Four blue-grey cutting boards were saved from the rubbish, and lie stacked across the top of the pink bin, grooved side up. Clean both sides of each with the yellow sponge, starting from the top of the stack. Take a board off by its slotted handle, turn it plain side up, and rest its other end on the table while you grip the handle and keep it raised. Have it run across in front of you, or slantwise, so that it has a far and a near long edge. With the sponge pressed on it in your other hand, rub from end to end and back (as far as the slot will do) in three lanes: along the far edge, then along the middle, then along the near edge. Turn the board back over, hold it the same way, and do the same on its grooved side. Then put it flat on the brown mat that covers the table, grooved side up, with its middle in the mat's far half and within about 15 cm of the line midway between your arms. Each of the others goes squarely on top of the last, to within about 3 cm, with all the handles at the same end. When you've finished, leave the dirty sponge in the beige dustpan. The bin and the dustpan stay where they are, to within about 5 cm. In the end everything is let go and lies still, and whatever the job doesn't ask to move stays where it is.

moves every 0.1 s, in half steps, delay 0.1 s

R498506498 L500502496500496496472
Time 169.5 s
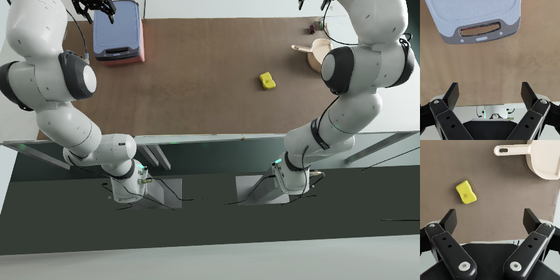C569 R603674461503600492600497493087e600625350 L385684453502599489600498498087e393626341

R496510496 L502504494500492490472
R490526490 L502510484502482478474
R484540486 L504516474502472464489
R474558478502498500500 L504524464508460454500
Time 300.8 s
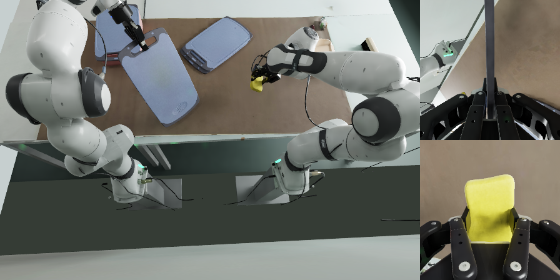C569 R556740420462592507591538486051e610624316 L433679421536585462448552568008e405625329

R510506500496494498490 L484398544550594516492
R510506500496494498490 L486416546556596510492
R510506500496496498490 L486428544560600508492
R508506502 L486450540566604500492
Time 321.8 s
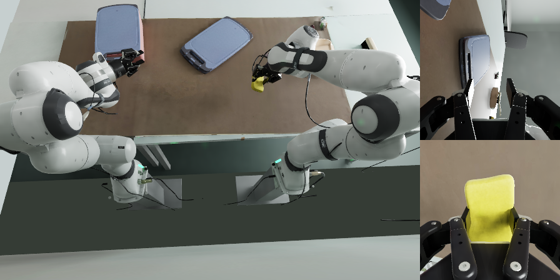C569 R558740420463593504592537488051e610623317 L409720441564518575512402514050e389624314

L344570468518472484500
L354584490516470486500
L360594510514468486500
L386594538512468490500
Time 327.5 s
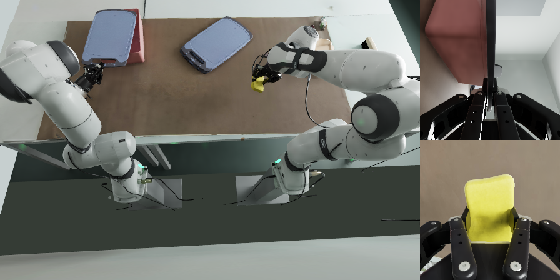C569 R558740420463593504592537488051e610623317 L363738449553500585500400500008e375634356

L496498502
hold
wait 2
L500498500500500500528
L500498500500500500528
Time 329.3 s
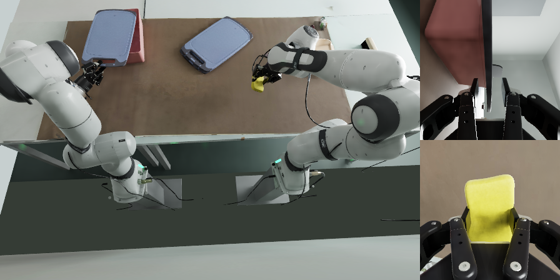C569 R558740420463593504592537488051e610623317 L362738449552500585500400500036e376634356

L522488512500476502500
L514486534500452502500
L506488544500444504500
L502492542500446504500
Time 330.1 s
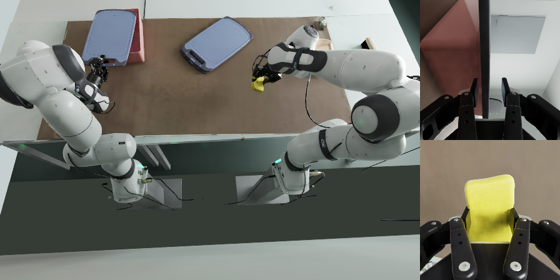C569 R558740420463593504592537488051e610623317 L364737457523500597498400501036e382630350

L490506510
L490506510
L490506510
L490506510
L492506510
L492508510
L496508508
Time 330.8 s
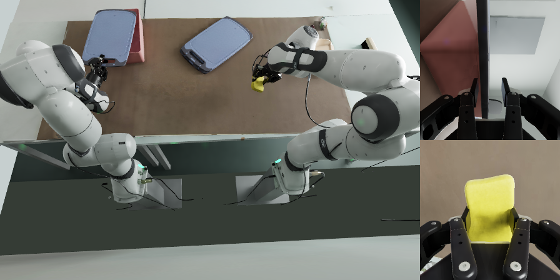C569 R558740420463593504592537488051e610623317 L363737457522500598499400500036e382630350

L498508506
L502504504
hold
L504498500
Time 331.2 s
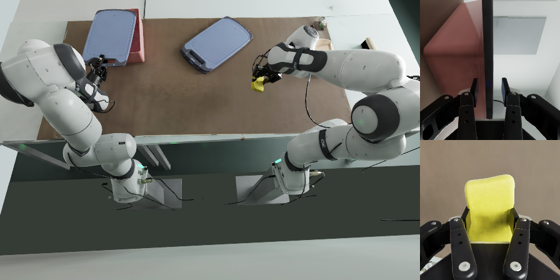C569 R558740420463593504592537488051e610623317 L362738458522501598500400501036e382631352

L502496498
hold
hold
hold
L502496498
L502496498
L502498498
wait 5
L502498498502500498464
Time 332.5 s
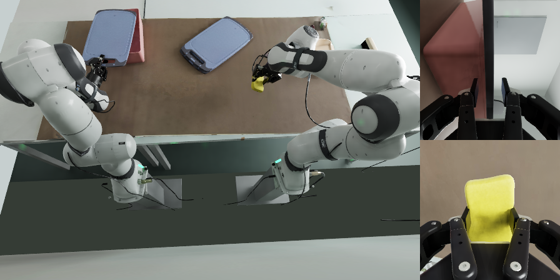C569 R558740420463593504592537488051e610623317 L362738458522501597500400501036e382631352

L502498498502500498464
L502498498500500498465
L500500498500500498480
L500500500500500500492
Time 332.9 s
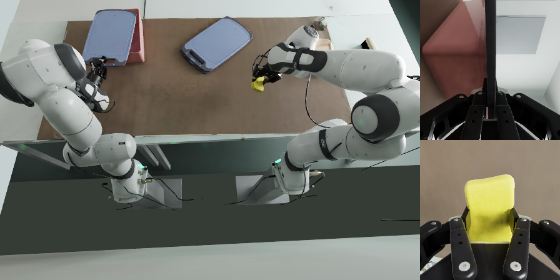C569 R558740420463593504592537488051e610623317 L363738458522500597500400500008e382630351

L498498500500500500492
L498498500500500500492
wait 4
L498484500
L498468500
L504436506498502500492
L510404512498506500492
L530370524492518500492
L546348534490528500492
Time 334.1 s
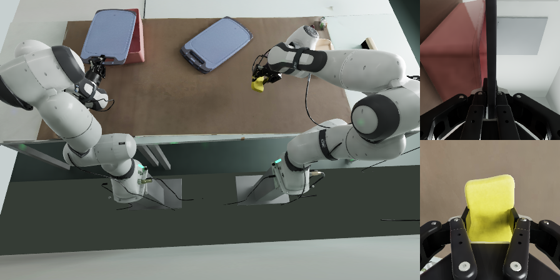C569 R558740420463593504592537488051e610623317 L364731460526506596500400506008e384628342

L554324528488542502492
L556308520486550504492
L548300496482552508492
L538298480480552512492
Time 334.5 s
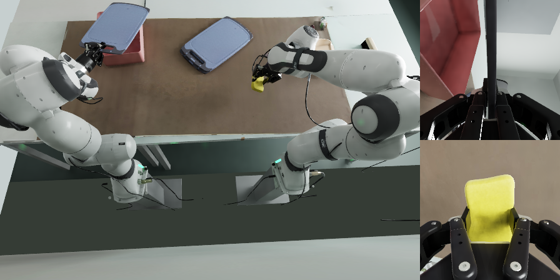C569 R558740420463593504592537488051e610623317 L372712462547515587503401516008e386625327

L532298462478548514492
L528300450476544516492
L532304440474540520492
L536306434472538522492
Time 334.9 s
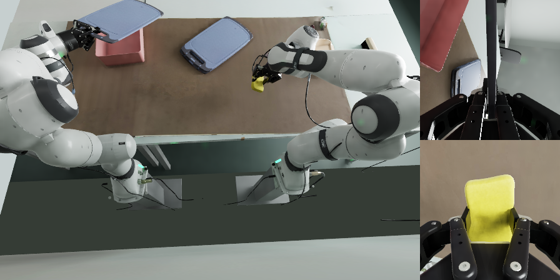C569 R558740420463593504592537488051e610623317 L377686455566532568517406528008e389625312

L546316430468528528492
L552324428464520532492
L568346430460502536492
L580366432456486540492
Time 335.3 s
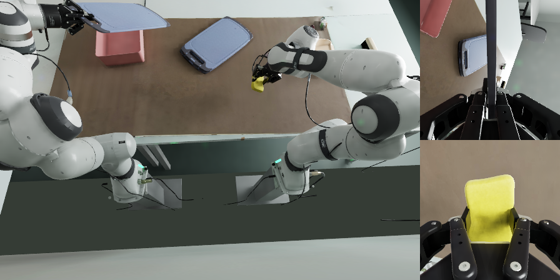C569 R558740420463593504592537488051e610623317 L386662443568554549536417542008e394626302

L590404440450464542492
L598434446448448542492
L598470454444434538492
L596492462442424534492
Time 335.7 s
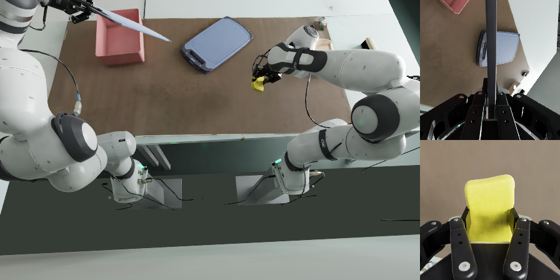C569 R558740420463593504592537488051e610623317 L403653433545580540540442571008e404629296

L590514472438414526492
L584524480436410522492
L574532488430408514492
L566536496426408508492
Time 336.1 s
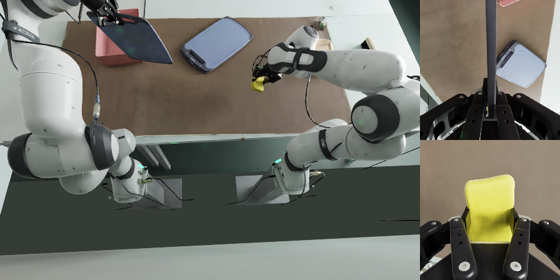C569 R558740420463593504592537488051e610623317 L421660425521596521506478597008e413630298

L548536506422416496492
L532536514420422486492
L510536520420432476492
L500536522422440468492
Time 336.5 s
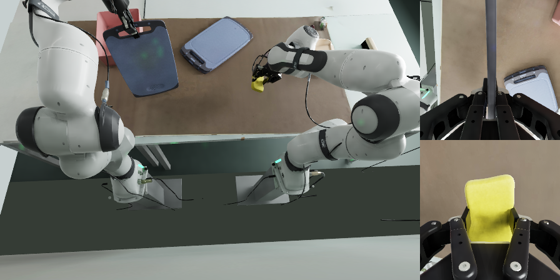C569 R558740420463593504592537488051e610623317 L429670421521597488465519592008e413627312

L498546522426442458492
L498556518430442452492
L504574514440436450492
L508588508446430450492
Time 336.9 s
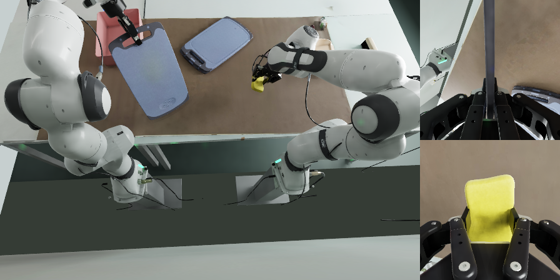C569 R558740420463593504592537488051e610623317 L428683423552578465449561560008e403625328

L516604504456424452492
L522614504464420454492
R480502506 L526616504472420458492
R462506512 L526614502478420460492
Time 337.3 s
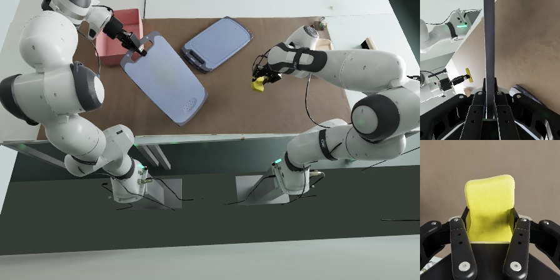C569 R557740420463593504592537488051e610623318 L431700424577558474450581531008e400625331

R408516530 L520602500484428466492
R362524548 L516592498488436472492
R320548564 L510580498494452480492
R298570574 L506570500498466484492
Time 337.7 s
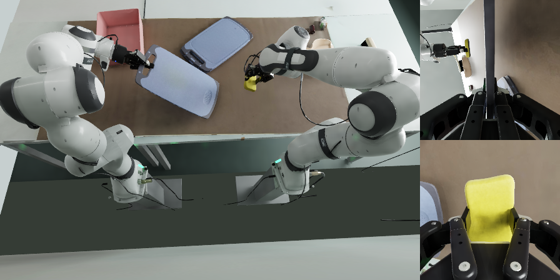C569 R538742424462592506592538489051e602623328 L433721423590544499456590507008e401624329

R316582574 L504556504502480488492
R340586572494502498490 L506546508502488492492
R386568560 L506536514502494494492
R422544550 L504534518
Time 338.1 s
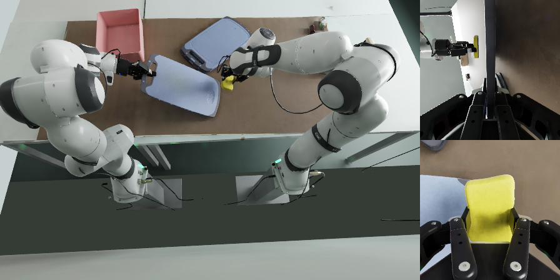C569 R516754431464593504593536489051e589625345 L433728422591541504459591504008e400624330

R456518536 L504524518
R476498524 L506516516
R488490514 L504512516
R492488510 L504508516
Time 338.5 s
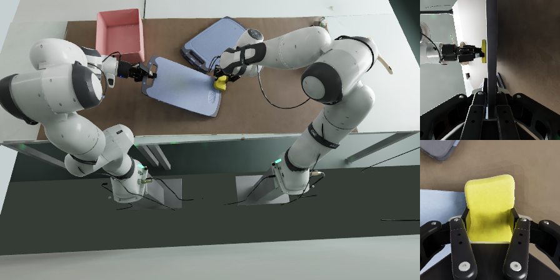C569 R512757433464593504593536488051e584627351 L434729422592540504460592504008e399625332

R492490508 L504508516
R492490508 L504508516
R494492506 L504506516
R496494504 L502506514
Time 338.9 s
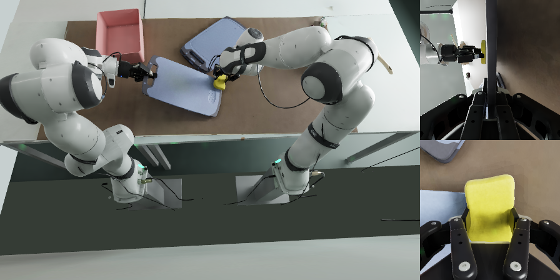C569 R511756434463593504592537488051e584627351 L434730423592539505460592504008e398625333

L498506510
L496504508
L496504504
L496502502
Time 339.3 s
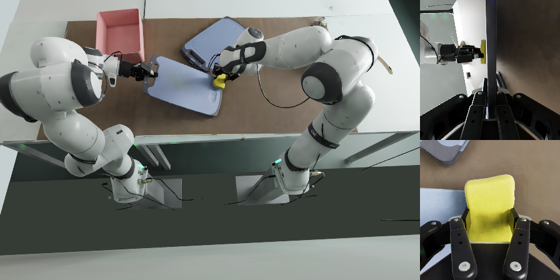C569 R511755435463593505592537487051e584627351 L435730424592539505461592505008e398625334

L496502502
L496502502
L496500500
hold
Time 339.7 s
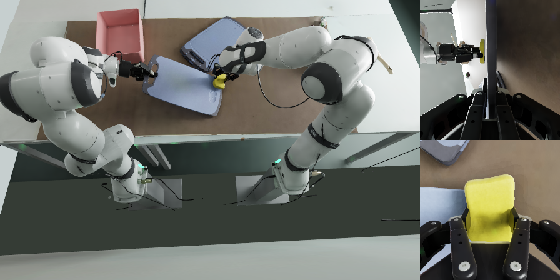C569 R511755434463593504592537487051e584627351 L434730424592540505460592505008e398625334

hold
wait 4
R498528486500504500490
R494554470498508500490
R492558474498506498490
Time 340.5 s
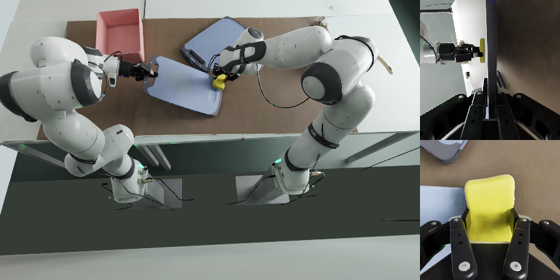C569 R510758432462593503591538484051e583628351 L434731424592540505460592505008e398625334

R494550484
R458526502500498496490
R422512508
R360492524 L500498496
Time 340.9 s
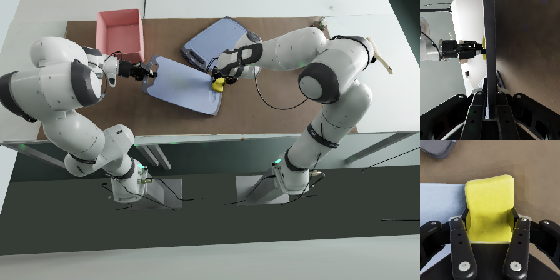C569 R506758433463593504591537483051e580629353 L433730425591540506459591505009e398625334

R312474536 L506498494
R266458548 L510500492
R240450558502498496490 L512502492
R234450560 L514502490
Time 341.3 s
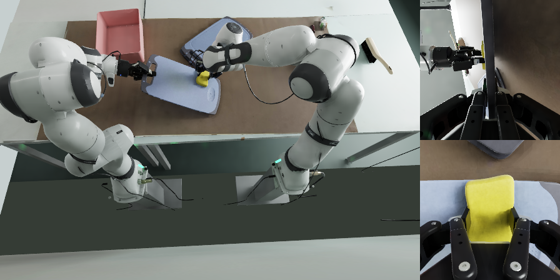C569 R480747437463593503591537483051e572634356 L432730425591540507459591504009e398625334

R238452564506500496490 L514502490
R280462556506500496490 L516500490
R316472548504500496490 L516500490
R404498526502498496490 L516500490
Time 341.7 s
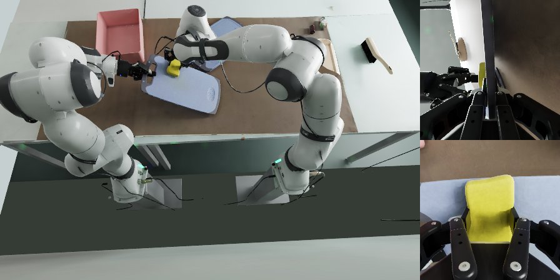C569 R446734442464593503592536483051e559643362 L432730425591540507459591504009e398625334

R478516506500498496490 L516500490
R570544482500498494490 L516500490
R636560462498498494490 L516498490500506498491
R704588446 L514498490
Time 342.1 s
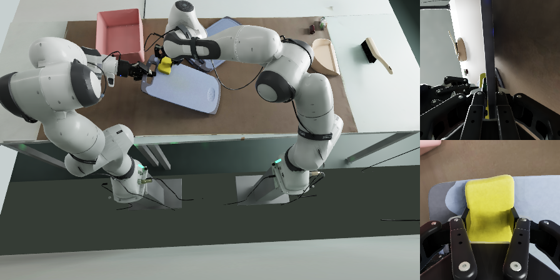C569 R446734442464593503592536483051e558644363 L433731425591541507459591504009e398625334

R752608432500496496490 L510496494
R778622428500496496490 L504496496
R788630426502496494490 L502496498
R768624420502496494490 L500496498
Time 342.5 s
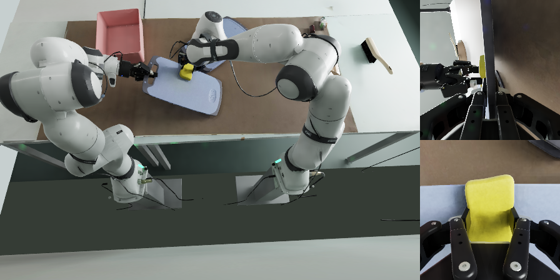C569 R484748437463593503591537482051e573633356 L434731424591541506459591505009e398625334

R742614416502494494490 L500496498
R674588378502494496490 L500496498
R616568344500496496490 L500496498
R528538342500496494490
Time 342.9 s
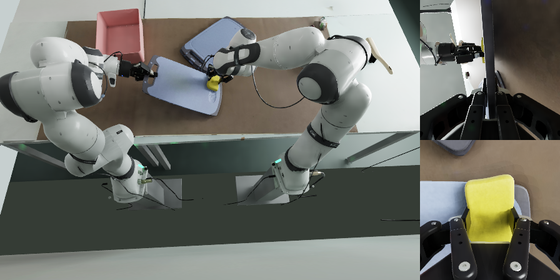C569 R506757428462592503591538482051e582628350 L435730424592540505460591506009e398625334

R466516354500494494490
R392498418500496496490 L496502502
R340492478 L496502502
R296476524502496496490 L496504502
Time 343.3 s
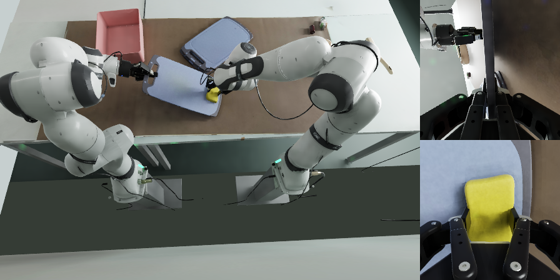C569 R494753414463593503591537482051e581627346 L434730424592539505460592506008e398625334

R262466554 L498504500
R250458564502498496490
R246458566 L504504498
R274466556504500496490 L508504498
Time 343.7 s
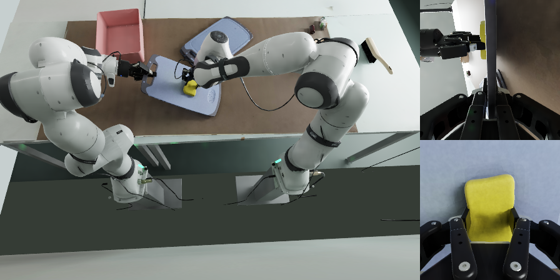C569 R462740420464593503592536483051e571632351 L433730424592539506460592506008e398625334

R302474548506500496490 L510504498
R380496528504498496490 L510504498
R446512512 L510504498
R536538490502496498490 L510502498
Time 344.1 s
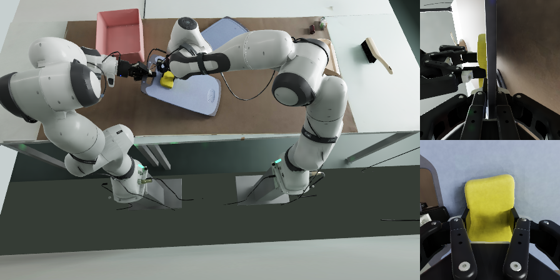C569 R446734423465593503592535483051e563637355 L433730424592540506460592505008e398625334

R602556472500496496490 L512502498
R666580456 L512502498
R724602442500496494490 L508500500
R758618438502496494490
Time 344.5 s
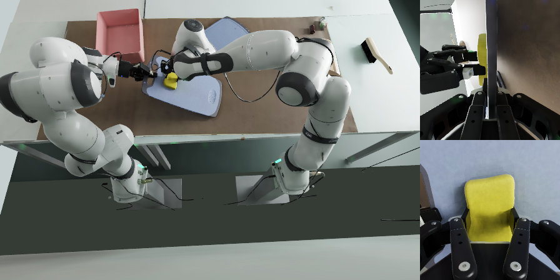C569 R458738421463593503591537483051e569634353 L434731424592540505460591506008e398625334

R774624434502498494490 L498498504
R766624434502496492490 L498498504
R754620434502494492490 L498498504
R694598400502494492490 L498498504
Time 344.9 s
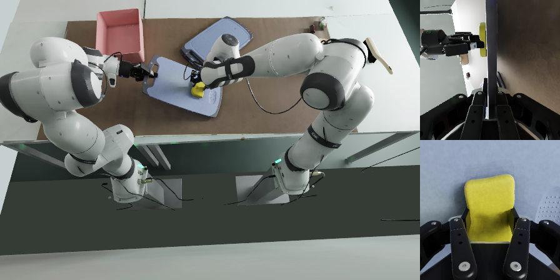C569 R492751416462593503591538482051e581627345 L434731424592540505460591506008e398625334

R644578364502496494490 L498498504
R554548348502496494490 L498500504
R488526344500494494490 L496500504
R404506404500496494490 L496500502
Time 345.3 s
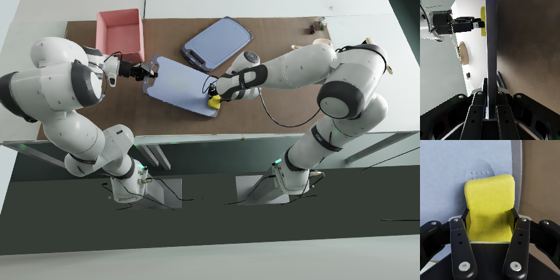C569 R503758400462593502591537482051e587624338 L435730424592540505460591506008e398625334

R344494468 L496502502
R292472524 L496502500
R252462556502498498490 L496502500
R230452568 L496504498
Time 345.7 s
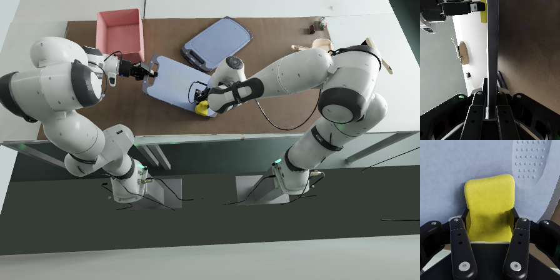C569 R480749396464593503592536483051e582626339 L434730424592540505460591506009e398625334

R220448570502498502490 L500504498
R246454562504498500490 L506504496
R274460556 L508504494
R350482536 L508504494
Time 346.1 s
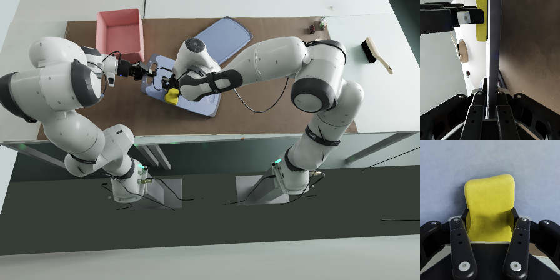C569 R446735403464593504592536483051e569632349 L433730425591540506460591506009e398625334

R414500522502498498490 L510504494
R514528498 L510504494
R588546480502498496490 L510502492
R660572464502498496490 L510502492
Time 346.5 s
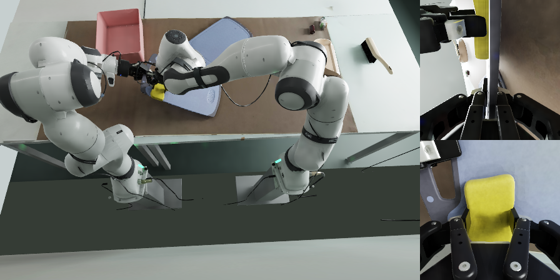C569 R438733404464593503592536483051e565635351 L433730425591540506459591506009e398625334

R724594450502496494490 L510502492
R772612442502496492490 L508500494
R798624438504496492490 L506500496
R794626438504496492490 L504498496
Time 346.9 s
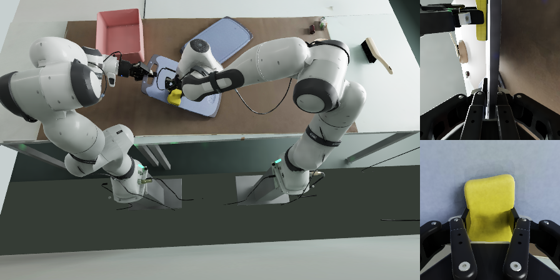C569 R466743400463593502591537482051e576628344 L434731424591540505460591505009e398625334

R782624440506496492490 L502498498
R730604450506496494490
R684586460506496494490
R606566482506496496490
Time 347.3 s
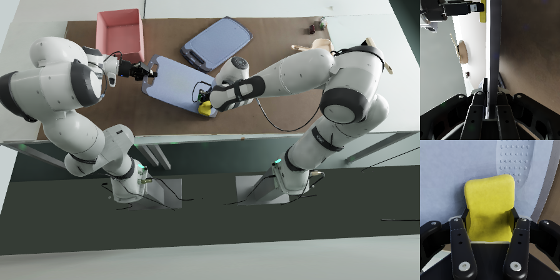C569 R498756393463593502591537482051e587624335 L434730424592540505460591505009e398625334

R542552500506496498490
R512538506506496498490
R504530508506496498490
R506528508506496496490
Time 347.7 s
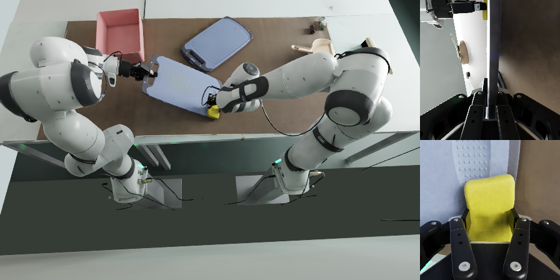C569 R503759392462592503591538482051e589623334 L434730424592540505460592505008e398625334

R506528508506496496490
R506528508506496496490
R506528508506496496490
R506528508506496496490
R506528508506496496490
R516512508506496496490
R526498510506496496490
R558464520506496496490 L498488500
R592428530506496496490 L498474500
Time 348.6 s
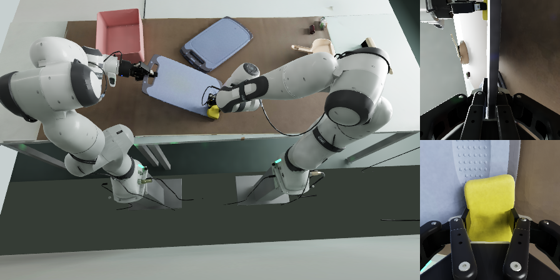C569 R504758394462593503591538483051e593623331 L434730424592540505460592505008e399625333

R634414548506496496490 L498438498500504504492
R660408556506496498490 L496408498500506506492
R676424562508496498490 L494376498504518514492
R680444564508494498490 L490354496506528520492
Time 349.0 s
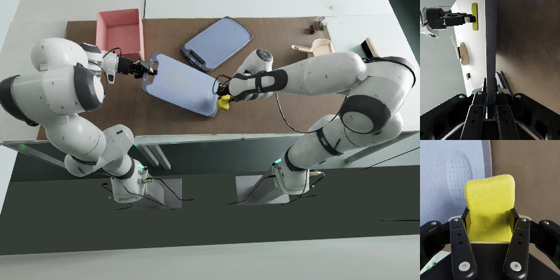C569 R524745404462592503591538483051e603623323 L434720424589546500454589509008e402625327

R674466566508492498490 L490340496510542528492
R668480568506492496490 L490336498512552532492
R646488562506492496490 L490338502518562534492
R624492554504494494490 L488342506522568534492
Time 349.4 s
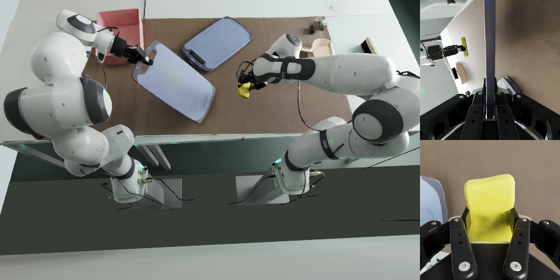C569 R547741415461592504591539484051e610623317 L434699422574565483442575531008e407625321

R590492540504494494490 L488350512528576534492
R564494528504494494490 L488358518532584532492
R540498516504494494490 L488372524538594528492
R526502508504494494490 L488384532542602524492
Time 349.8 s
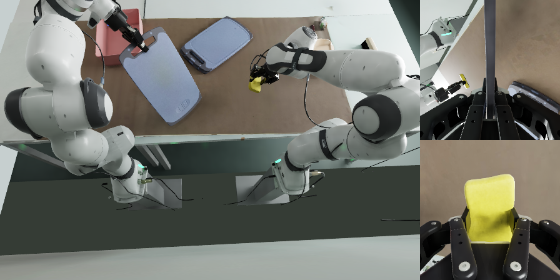C569 R555740420461592505590540484051e611623317 L434681420550582473445554563008e407625321

R520504504502492494490 L488402540548610516492
R520506502502492494490 L488414542550616510492
R520506502502494494490 L486432542556620502492
R520506502502494494490 L486446538560622496492
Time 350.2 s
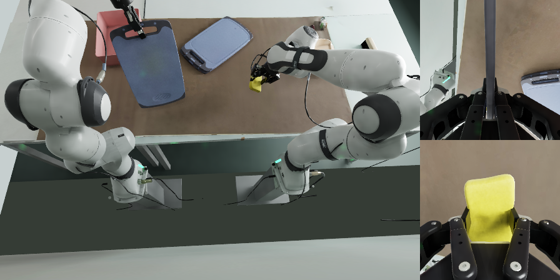C569 R556740420461592504591539486051e611623317 L435666424523595479496523597008e406625322

R518506502502496494490 L484468534566620484492
R512504502 L480486530570618476492
R506502500 L472514518572612466492
L474538506570606454492
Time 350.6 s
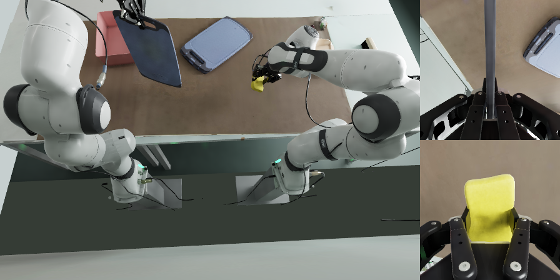C569 R558740420463593504592537487051e610623317 L434663428524597495550492586008e406625316

L478566496562596442492
L482586494556590436492
L488606494546582432492
L496618496540576430492
